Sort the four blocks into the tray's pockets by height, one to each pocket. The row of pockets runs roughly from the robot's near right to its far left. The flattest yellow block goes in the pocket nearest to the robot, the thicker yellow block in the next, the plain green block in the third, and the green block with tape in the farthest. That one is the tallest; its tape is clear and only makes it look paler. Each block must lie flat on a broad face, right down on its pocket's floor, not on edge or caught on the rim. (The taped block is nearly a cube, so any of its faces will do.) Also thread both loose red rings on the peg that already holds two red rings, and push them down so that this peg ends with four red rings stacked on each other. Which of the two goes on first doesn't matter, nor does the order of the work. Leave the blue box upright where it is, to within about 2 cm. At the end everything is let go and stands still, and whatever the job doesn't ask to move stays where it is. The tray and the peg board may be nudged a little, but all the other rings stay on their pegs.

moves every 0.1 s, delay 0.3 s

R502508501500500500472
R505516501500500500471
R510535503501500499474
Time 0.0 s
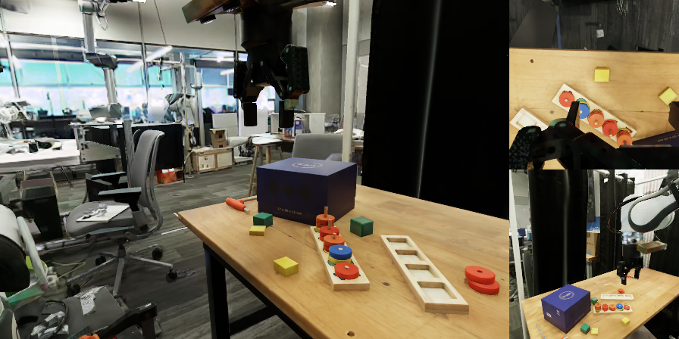C511 R503513363498600497444501583081e419413286

R514551503501501499483
R516569502501501499491
R517580501501502499500
R515579500
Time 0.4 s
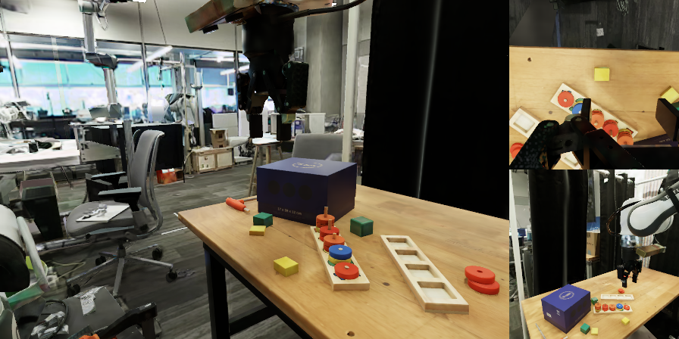C511 R505517364498600498444501583057e421413288

R513574500
R510559500500501499500
R508547500
R507532499
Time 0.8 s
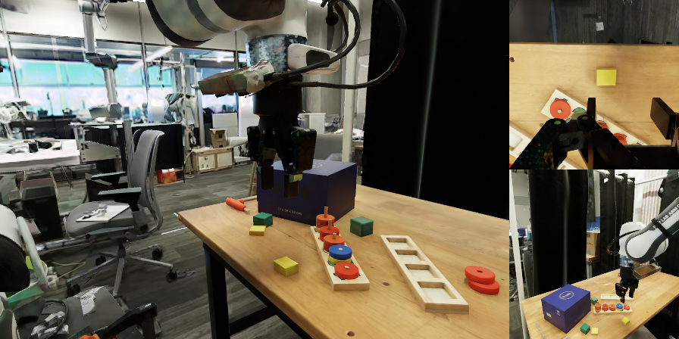C511 R508539365499600499445500584053e432411297

R506521498
R505511498
R505504498
R505500497
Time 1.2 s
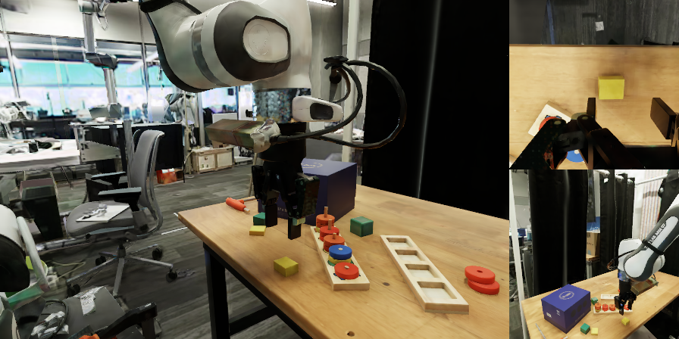C511 R509554365499600500446500584053e443412305

R504499497
R504499497
R504499497
R503499497
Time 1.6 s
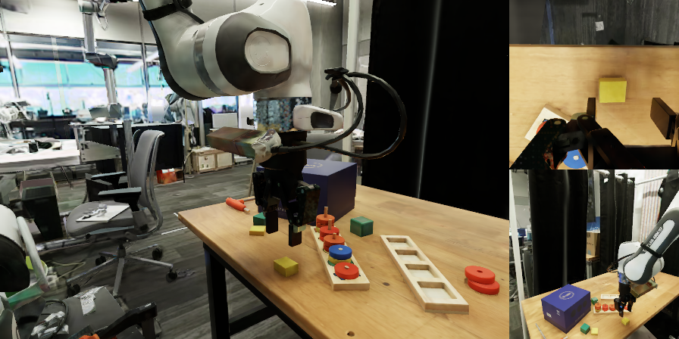C511 R509556365499600500445500584053e445412307

R502499498
hold
hold
hold
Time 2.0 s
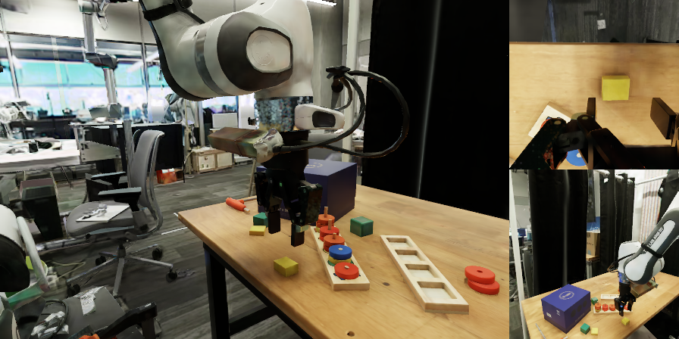C511 R510556365500600499446500584053e445412307

hold
R499507500
R499515499
R499523499
R499529499
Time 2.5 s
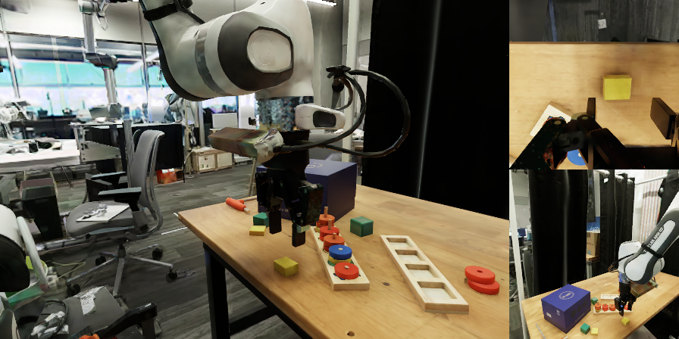C511 R510556364500600499446501584053e445412307

R500527500
R501523501
R502517502
R502512502
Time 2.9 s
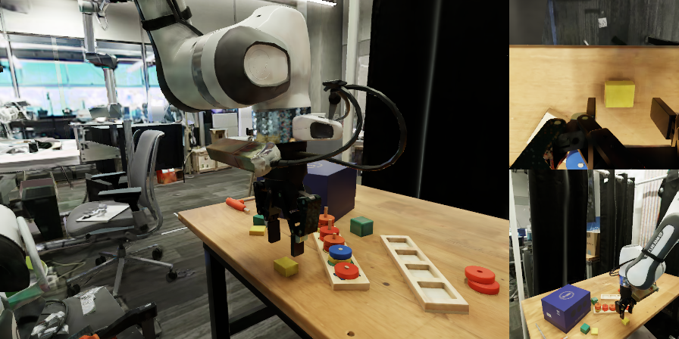C511 R510561364501600500446501584053e447413308

R503507502
R503504502
R503503502
R503502503
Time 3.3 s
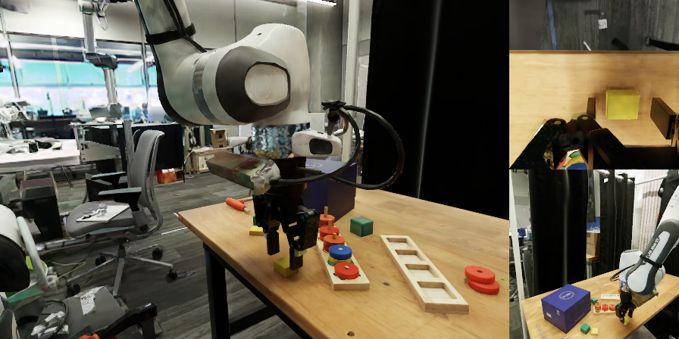C511 R509565364501600500446501584053e451414311

R503503502
R503503502
R503502502
R502502502
R501501502501500500460
R500500501501500500460
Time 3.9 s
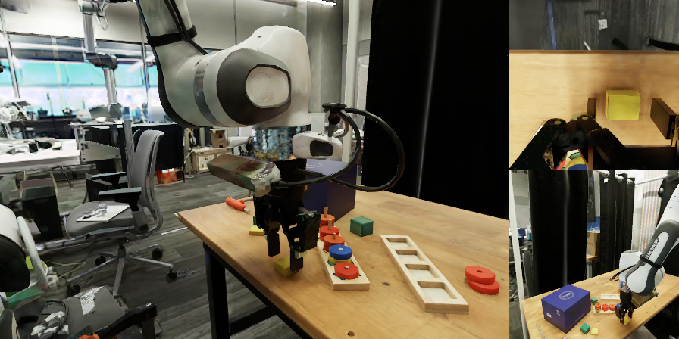C511 R510566364500600500446501584053e452414312

R500500500500500500460
R499499500500500501460
R499499500500500501467
R499499499500500501469
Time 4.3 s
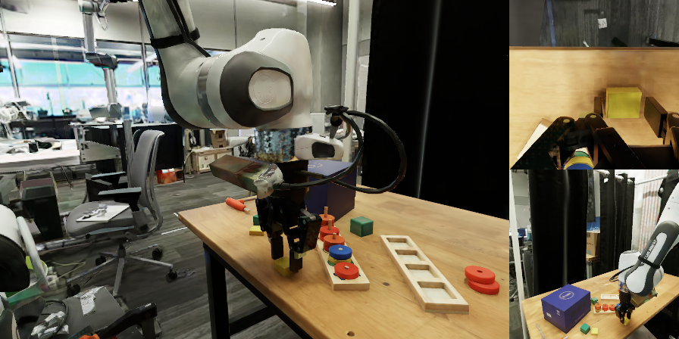C511 R510566364501600500446501584041e453415313

R498491498500500501469
R497483497500499501469
R507467496500493501490
R517452495500486501490
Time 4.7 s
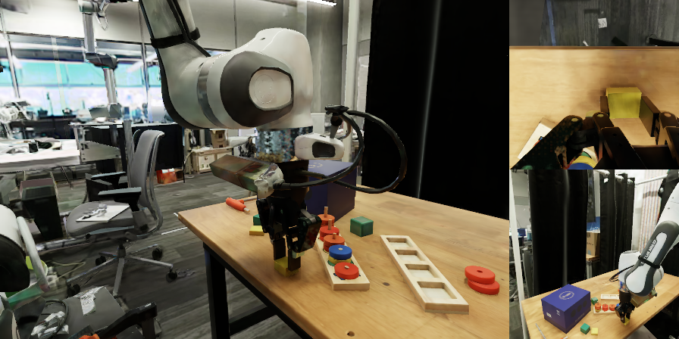C511 R511566364501600500446500584031e453415312

R543449492500474501490
R564453489500465501490
R580468486500457501490
R588484485500452502490
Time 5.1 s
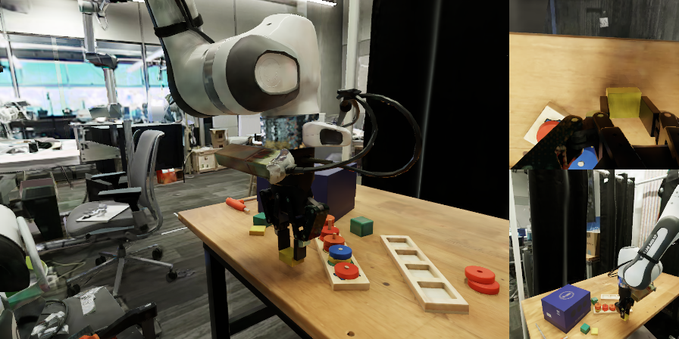C511 R514560364501600500440501580030e451414310

R586499487499454503490
R583510491499458503490
R569517496499467504490
R557520499499475504490
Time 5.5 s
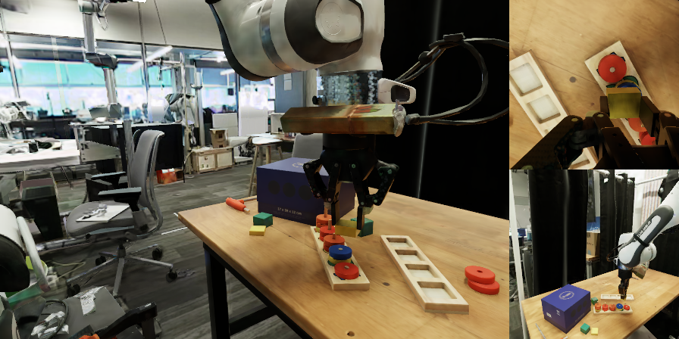C511 R537548359503600501413502549030e454414308

R536526502499484503490
R519530504500490503490
R507527505500494503490
R503522505501496501490
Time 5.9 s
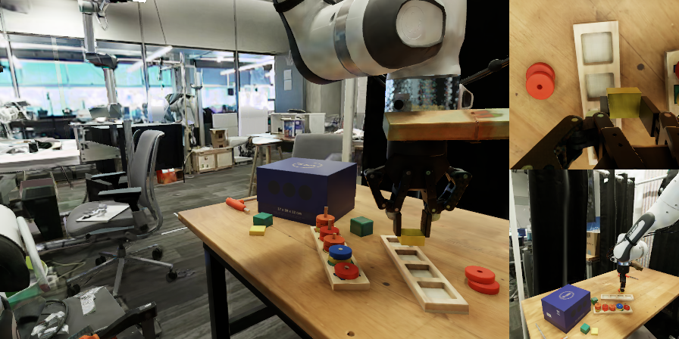C511 R558552356502600500402502519030e467420313

R503512505501497500490
R503505505
R503500505
R502498505
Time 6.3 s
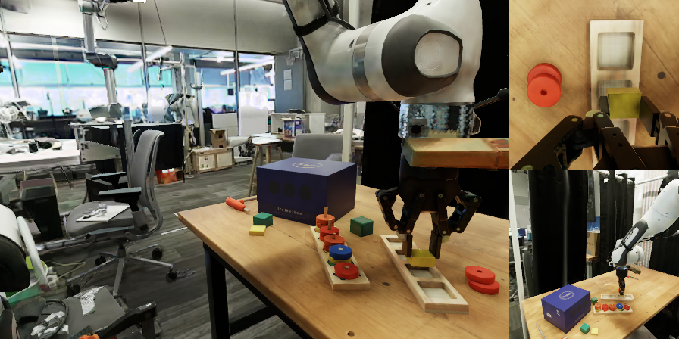C511 R560560356499600499401500514030e474424316

R502499505
R501499504
R501500504
R500500503
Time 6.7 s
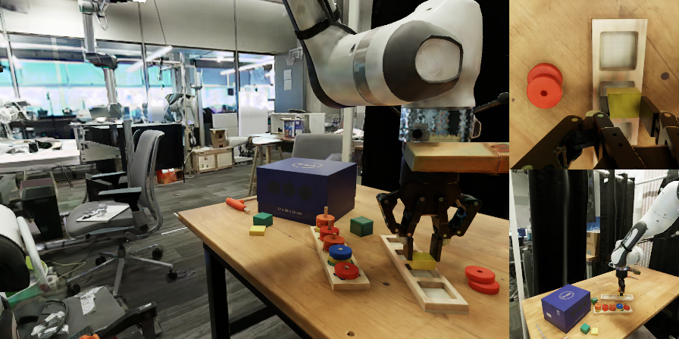C511 R561561356499600499401500514030e475425317

R500500502
hold
hold
hold
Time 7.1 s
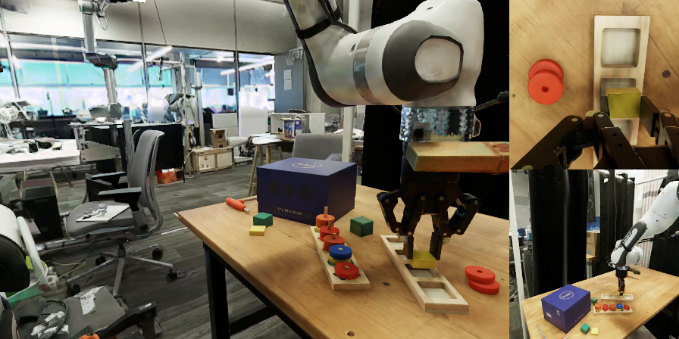C511 R561560357500600500401500512030e475425317

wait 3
R500501498
R501501497
R501502496
R501503495500501500490
R501503496
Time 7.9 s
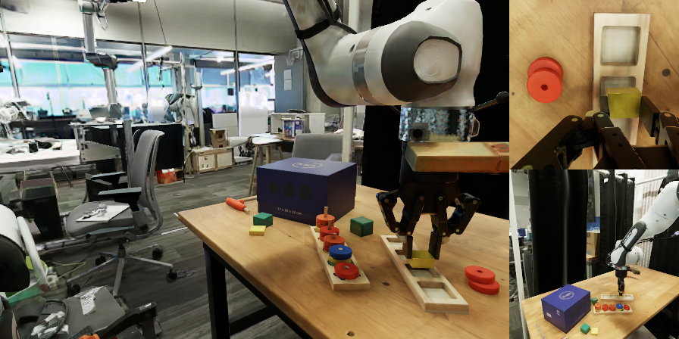C511 R561561357500600500401500512030e475425317

R500504497
R500504499
R499504499
R499503500
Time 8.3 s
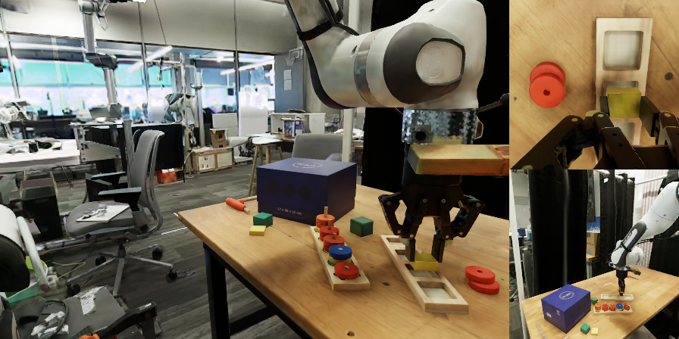C511 R562561356500600500401500513030e476425317

R499503501
R499503501
R499503501
R499504501
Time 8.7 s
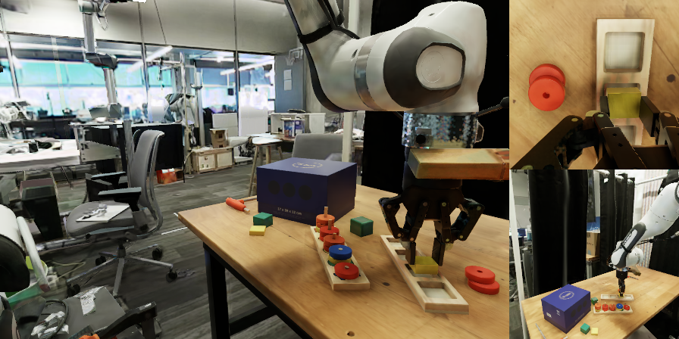C511 R562562356500600500401500513030e476426317

R499504501
R499503501
hold
hold
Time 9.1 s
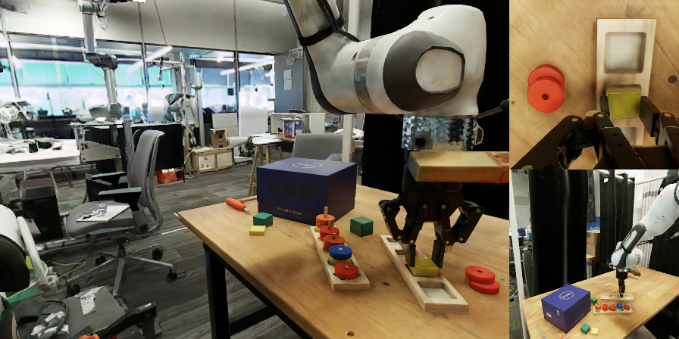C511 R562563356500600500401500513030e477426317

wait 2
R499502501
R499504501
R499504500500500500523
R499504500500500500523
R499502500500500500523
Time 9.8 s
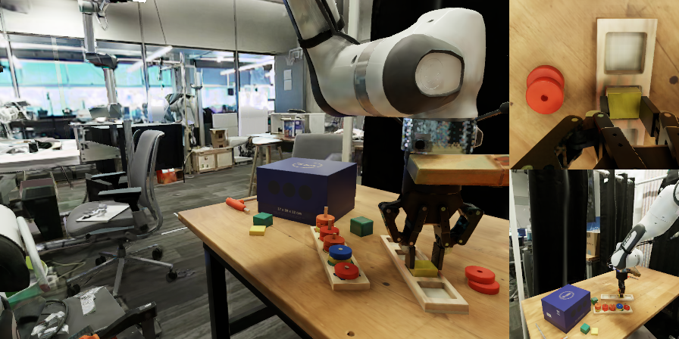C511 R562564356500600500401500513030e477426318

R499501500500500500517
R498492500500500500509
R497483499
R504465498500499500500
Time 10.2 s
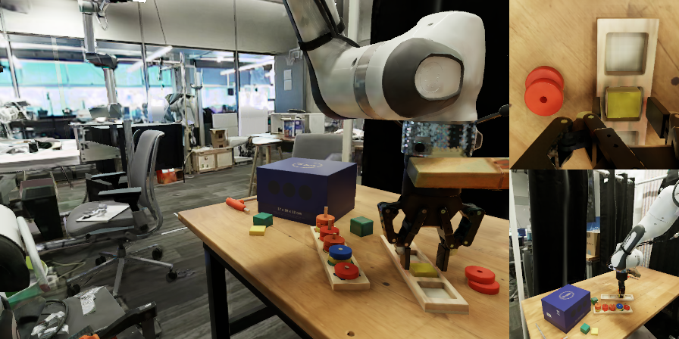C511 R562565356500600500401500513049e478427318

R510448496
R528449491500497501500
R544457484499496502500
R547480480499496502500
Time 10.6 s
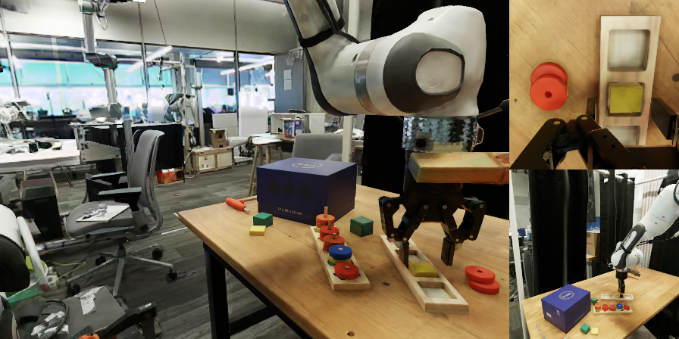C511 R563562356501600500401501513054e477426317

R545501480499497503500
R530516487498498503500
R517522493498499504500
R507517498499500504500
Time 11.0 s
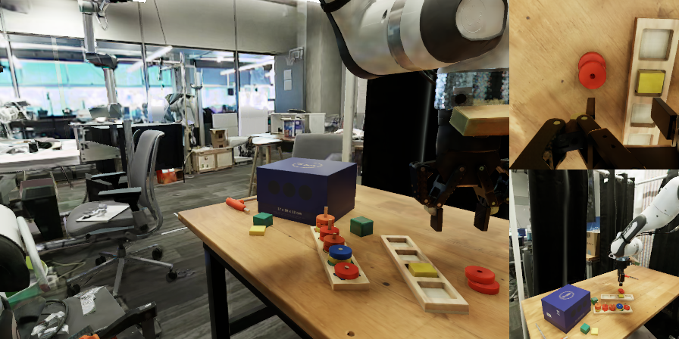C511 R575549354503600501400503509054e476425315

R504508499499500503500
R502501498
R501497498
R500497497
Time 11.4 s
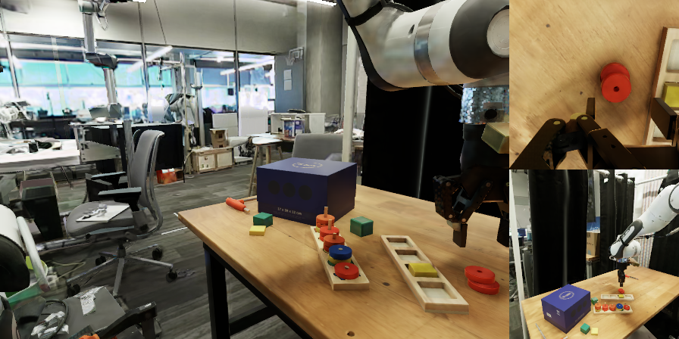C511 R580555352501600501400501508054e482429316

R499497497
R499498497
R499499497
R500499497
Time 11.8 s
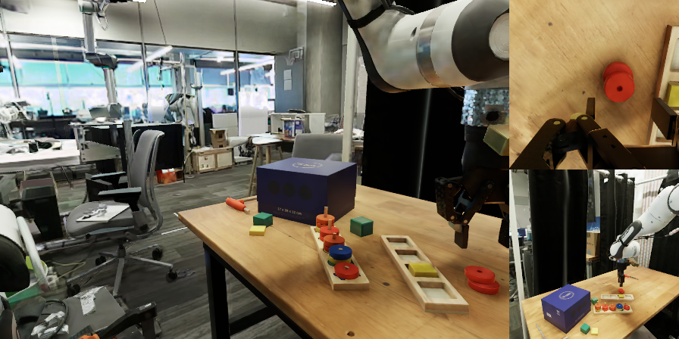C511 R581555352501600501400501508054e483430317

hold
hold
hold
hold
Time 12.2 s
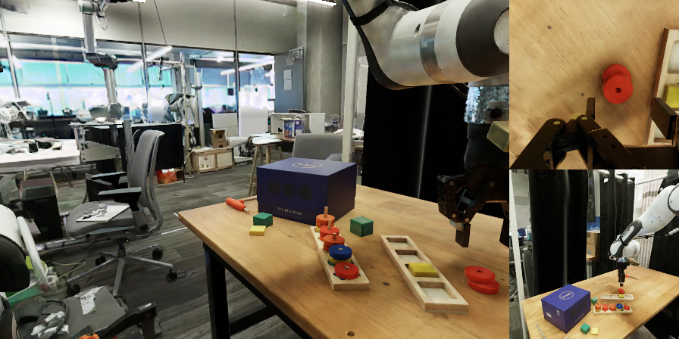C511 R581554351500600500400500508054e483430316

hold
hold
hold
hold
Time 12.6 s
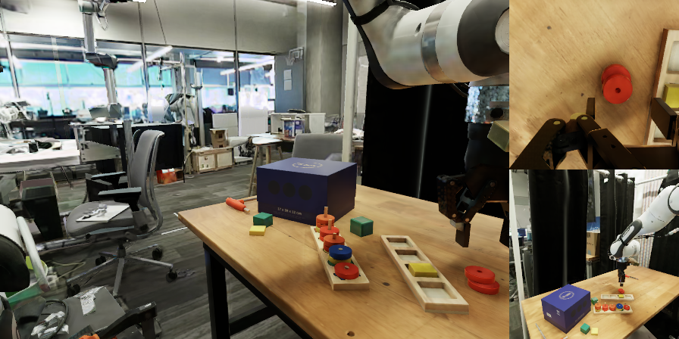C511 R581554351500600500400500508054e483430316

R500508500
R500516500
R501523500
R502528501
R504525501
R505520502
R506513502
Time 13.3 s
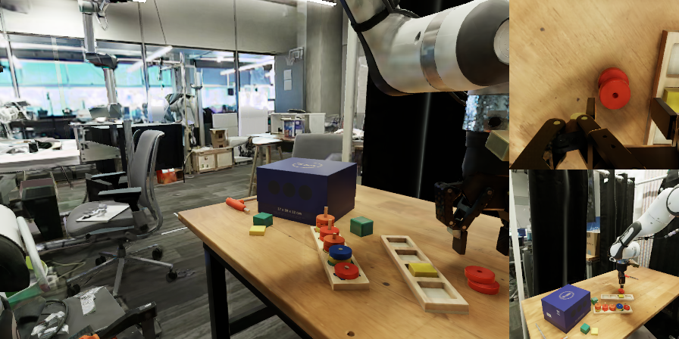C511 R579558351498600500400498508054e485431317

R506508502501500497500
R506503502501500497500
R505501502501500497500
R505501502501500497500
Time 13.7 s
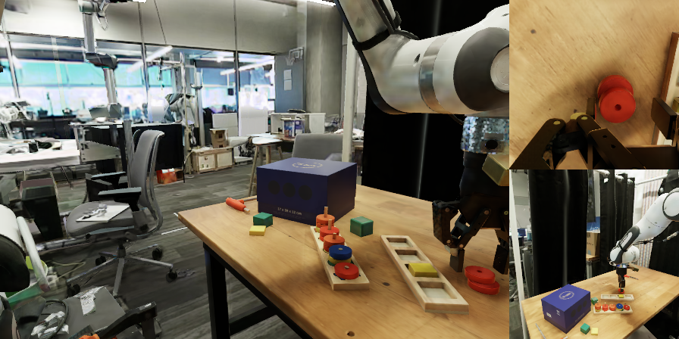C511 R579564351497600499400497508054e487434318

R505500502501500497500
R505501502
R503501501
hold
hold
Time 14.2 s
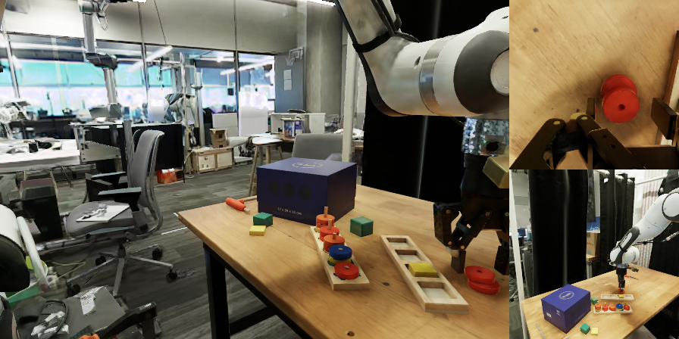C511 R580565351498600500400498508054e488434318

R498501499500500500460
R498500499500500500460
R498500499500500500460
R498499499500500500460
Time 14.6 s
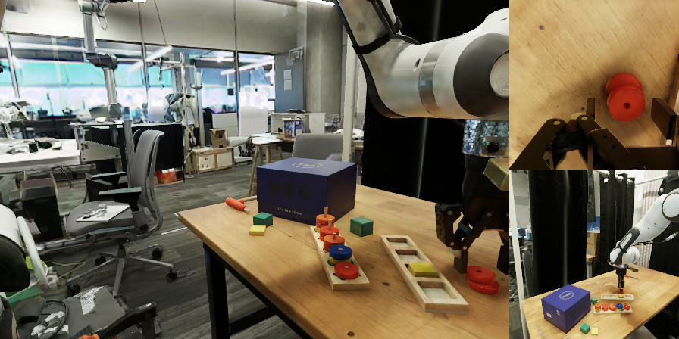C511 R581565351500600500400500508052e488435318

R498499499500500500464
R498499499500500500464
R496492499500500500464
R495484498
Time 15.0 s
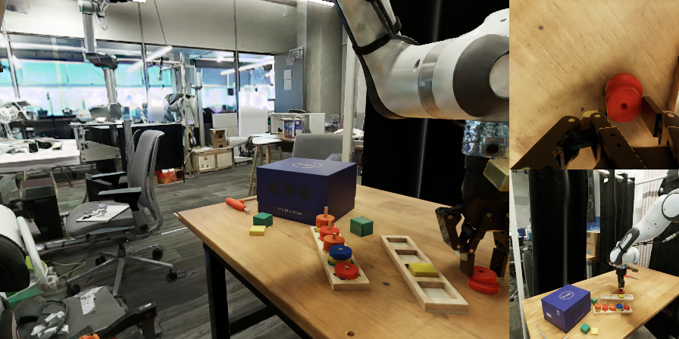C511 R581565351500600500400500508035e488435318

R489467503
R484452508
R466447521500499502490
R449448532499498503490
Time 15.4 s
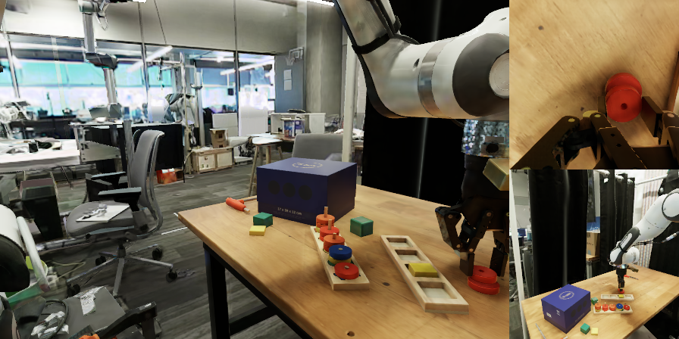C511 R581564351500600500400500508035e487434318

R432461542498499504490
R421473548498499504490
R416485548497499503490
R417492545497499503490
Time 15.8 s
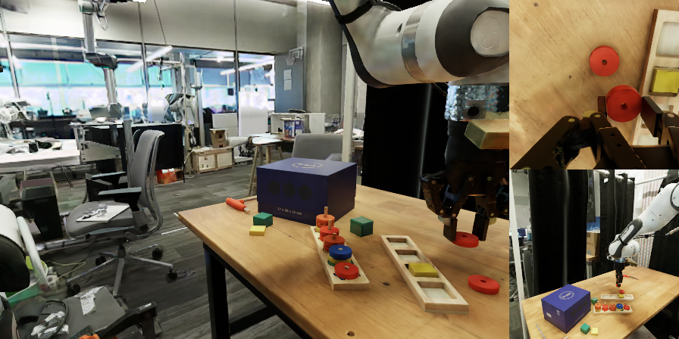C511 R575552359501600502400500505035e480428316

R425496539497500502490
R435498535
R451501526
R463504520498502499490
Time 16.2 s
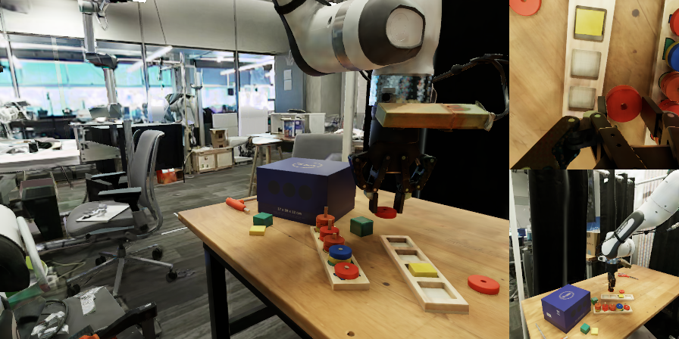C511 R551549376496600502400496501035e469422318

R478506510498502499490
R490506504498502498490
R498503500499503498490
R502500499499503498490
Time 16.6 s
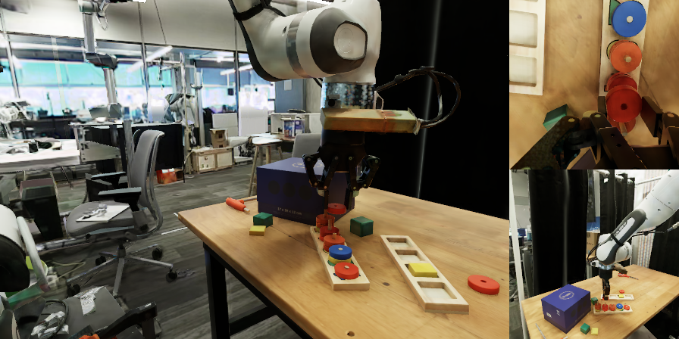C511 R536550385495600501400495500035e464420319

R502498500499503498490
R503497500498503499490
R502497500498503499490
R502497500498503499490
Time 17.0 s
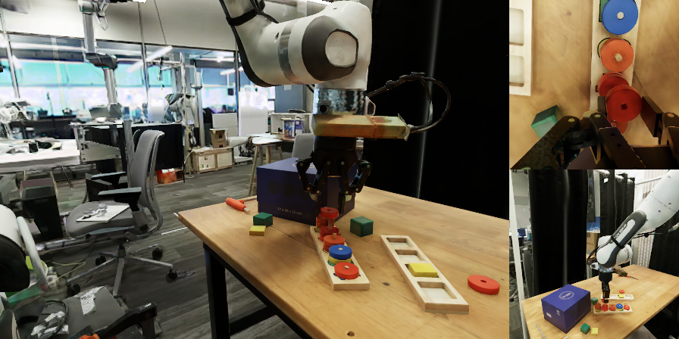C511 R533552386495600501400495499035e463420320

R502497501
R502497501
R502497501
R501497501
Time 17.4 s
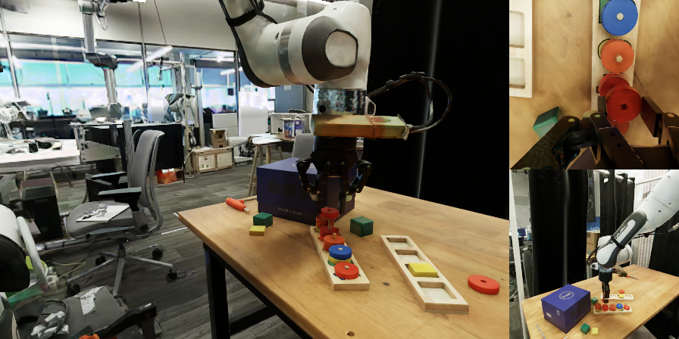C511 R533552386495600501400495501035e463420320

hold
hold
hold
R499500498
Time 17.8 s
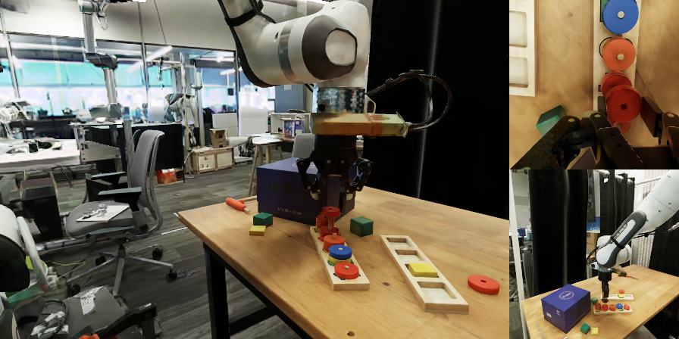C511 R534552387496600500400496502035e463420320

hold
hold
hold
hold
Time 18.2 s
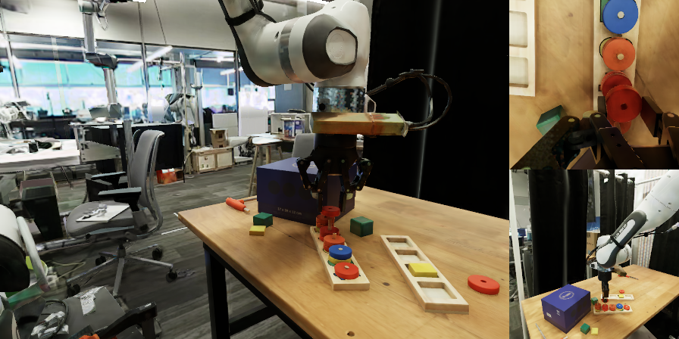C511 R534552386496600500400496502035e463420320

hold
R501503501
R501506501
R501507501
R501508501
R501509501
R501510501
R501510501
R502511501
R502511502
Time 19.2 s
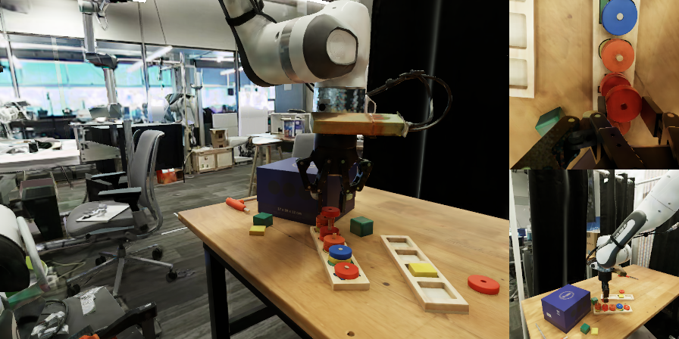C511 R533552386496600499400496502035e463420320

R502511502
R503511502
R503510503
R503509503
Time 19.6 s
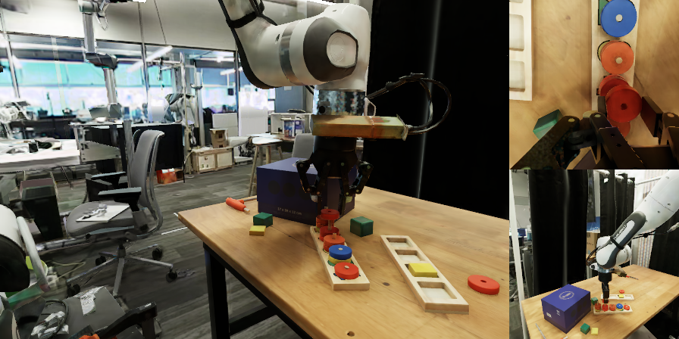C511 R533553386495600499400495502035e464420320

R504508503
R504508503
R504508503
R504507503
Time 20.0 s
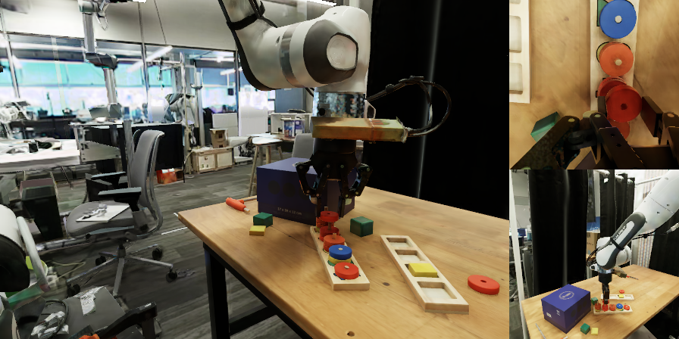C511 R533554386495600499400495502035e464420321

R503506502
R501505501
R500504500
R500502500
hold
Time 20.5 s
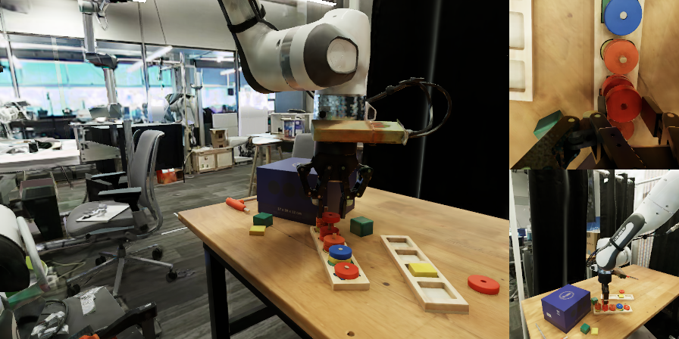C511 R534555386496600500400496502035e465421321

R500498500
R500497500
R500497500
R500497500
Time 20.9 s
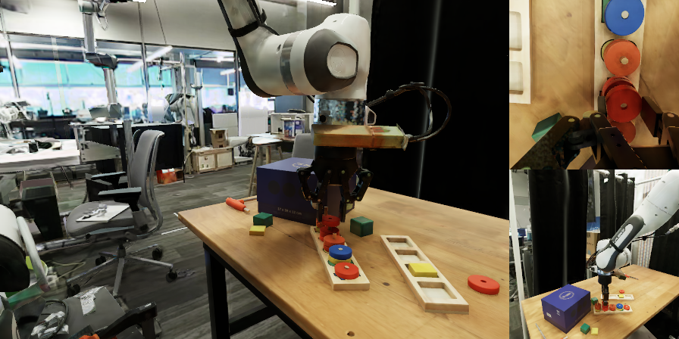C511 R534556386496600500400496502035e466421322

R500497500
R500497500
R500497500
R500497500
R500498500
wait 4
R499502499
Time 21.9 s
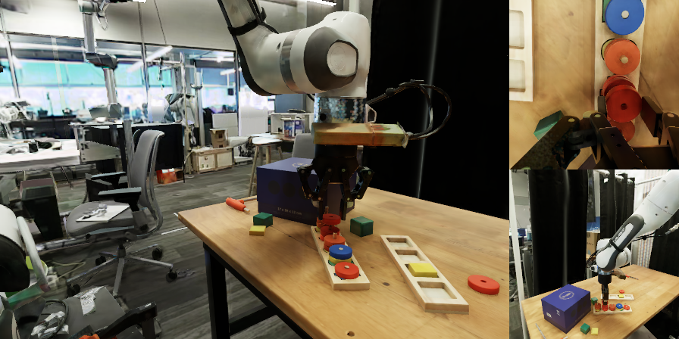C511 R534556387496600500400496502035e465421321

R499504499
R499506499
R498509499
R498511499
R499512500
R499514500
R500515501
R500513501
R500512501
R500512501501500500518
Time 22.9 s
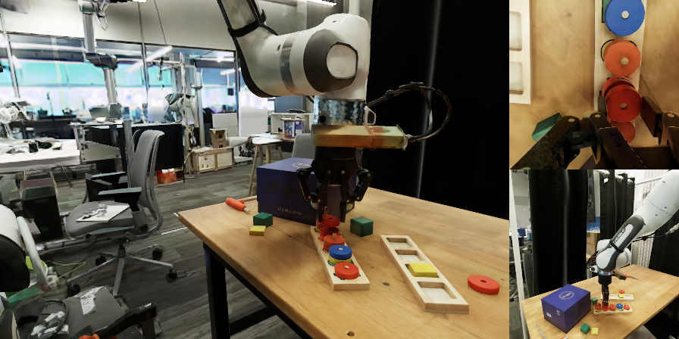C511 R534557386496600500400496502035e466421322

R500512501501500500518
R500512501500500500518
R500511501500500500513
R499498500500500500505
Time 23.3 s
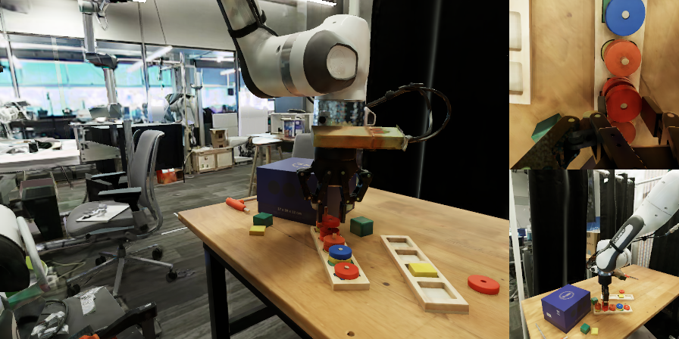C511 R534557386496600500400496502037e466422322

R499485499
R493470503
R486459506
R464458516500503499500
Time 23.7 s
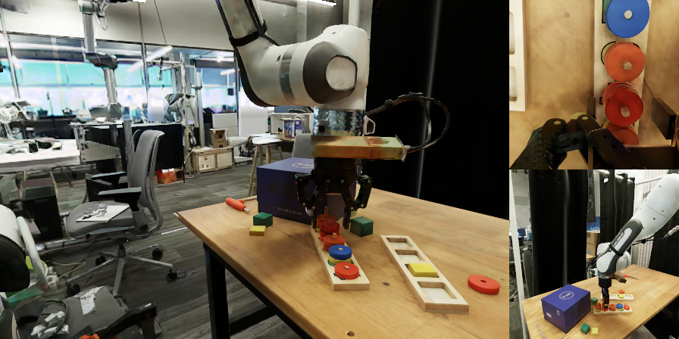C511 R533561386496600500400496502053e467423323

R444461524499506499500
R425472529499509499500
R416482529498511499500
R423491523498511499500
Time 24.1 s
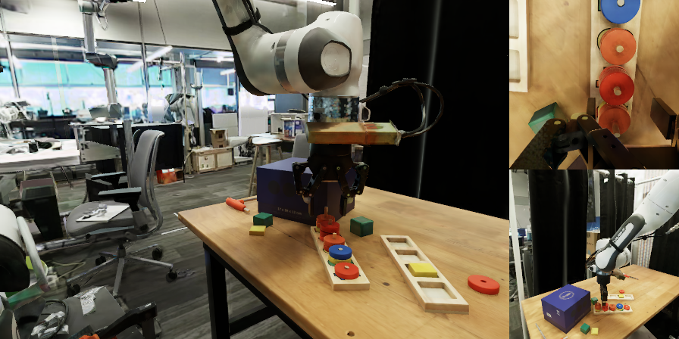C511 R533555389497600501400497501053e465421321

R435496518498510498500
R457504510499508498500
R474510504499506498500
R489511499499505498500
